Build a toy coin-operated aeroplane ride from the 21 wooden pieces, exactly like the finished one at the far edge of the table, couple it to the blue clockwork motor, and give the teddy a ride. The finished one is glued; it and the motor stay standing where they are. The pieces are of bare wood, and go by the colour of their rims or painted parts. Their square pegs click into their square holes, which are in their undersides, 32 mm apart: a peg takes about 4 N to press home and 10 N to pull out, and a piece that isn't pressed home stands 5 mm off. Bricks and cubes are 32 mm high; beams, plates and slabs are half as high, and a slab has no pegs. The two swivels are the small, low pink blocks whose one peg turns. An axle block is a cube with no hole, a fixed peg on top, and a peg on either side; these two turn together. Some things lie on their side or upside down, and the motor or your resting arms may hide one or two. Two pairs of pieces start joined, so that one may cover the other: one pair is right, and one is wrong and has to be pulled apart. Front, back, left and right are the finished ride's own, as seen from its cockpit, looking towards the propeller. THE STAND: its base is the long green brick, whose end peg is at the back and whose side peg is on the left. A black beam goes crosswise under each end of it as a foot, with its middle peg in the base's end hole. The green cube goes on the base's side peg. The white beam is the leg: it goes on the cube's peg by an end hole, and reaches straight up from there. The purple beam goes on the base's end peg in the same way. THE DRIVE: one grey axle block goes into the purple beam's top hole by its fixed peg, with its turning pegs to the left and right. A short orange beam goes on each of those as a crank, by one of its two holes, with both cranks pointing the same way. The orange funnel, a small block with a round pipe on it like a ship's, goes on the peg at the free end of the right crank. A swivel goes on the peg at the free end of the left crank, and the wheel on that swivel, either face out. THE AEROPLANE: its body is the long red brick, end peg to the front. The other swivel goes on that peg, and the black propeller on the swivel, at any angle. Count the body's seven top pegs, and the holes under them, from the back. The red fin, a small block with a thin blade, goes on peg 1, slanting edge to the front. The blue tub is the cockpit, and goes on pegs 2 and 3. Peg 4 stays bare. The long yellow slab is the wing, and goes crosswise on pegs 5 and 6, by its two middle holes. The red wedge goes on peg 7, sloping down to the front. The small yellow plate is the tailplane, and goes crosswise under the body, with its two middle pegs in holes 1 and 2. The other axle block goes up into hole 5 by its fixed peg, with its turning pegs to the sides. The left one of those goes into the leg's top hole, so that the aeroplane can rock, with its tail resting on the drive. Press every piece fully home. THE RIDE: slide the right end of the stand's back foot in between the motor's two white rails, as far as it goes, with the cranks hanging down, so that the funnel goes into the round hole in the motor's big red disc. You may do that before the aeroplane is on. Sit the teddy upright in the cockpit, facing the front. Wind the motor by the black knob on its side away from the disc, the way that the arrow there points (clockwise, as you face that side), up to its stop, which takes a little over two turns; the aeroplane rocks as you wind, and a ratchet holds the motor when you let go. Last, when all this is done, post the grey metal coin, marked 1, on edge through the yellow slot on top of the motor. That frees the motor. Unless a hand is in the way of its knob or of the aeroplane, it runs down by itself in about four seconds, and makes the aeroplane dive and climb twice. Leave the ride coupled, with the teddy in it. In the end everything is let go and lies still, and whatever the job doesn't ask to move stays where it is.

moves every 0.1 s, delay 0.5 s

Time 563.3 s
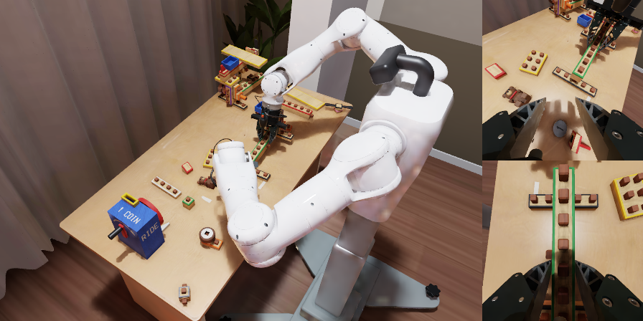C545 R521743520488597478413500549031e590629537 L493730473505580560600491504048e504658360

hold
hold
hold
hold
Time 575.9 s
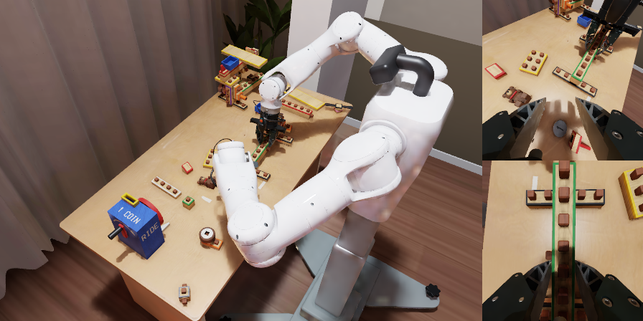C545 R521746519491597480413502549031e587632536 L493730473505580560600491504048e504658360

R504501498501504500490
R506501497500505500490
R506500498500505500490
R500499501499499500490
R494499503499493500490
R492500505500493500490
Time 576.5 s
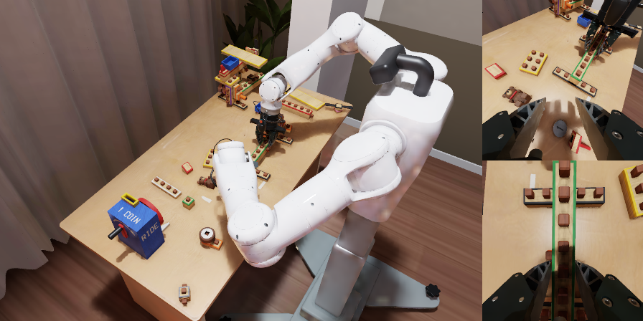C545 R521747519490598481414501550031e587632536 L493730473505580560600491504048e504658360

R495501502500494500490
R495501502500495500490
R494501502500495500490
R498501501501500500490
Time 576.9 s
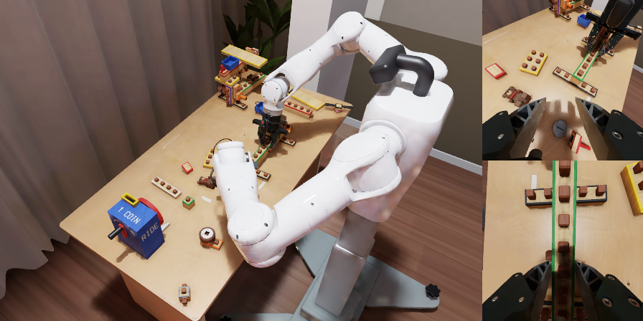C545 R522747519490598480414502552031e588632537 L493730473505580560600491504048e504658360

R504501500501504499490
R507500498500506500490
R507499499500506500490
R507499498499505500490
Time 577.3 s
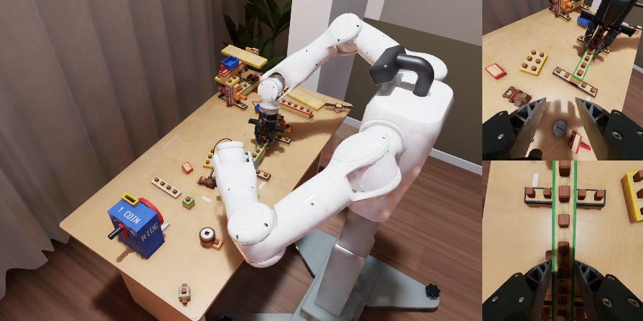C545 R519747520491597479410501544031e586633535 L493730473505580560600491504048e504658360

R503500499499501500490
R500500500499498500490
R498499500
R496498499
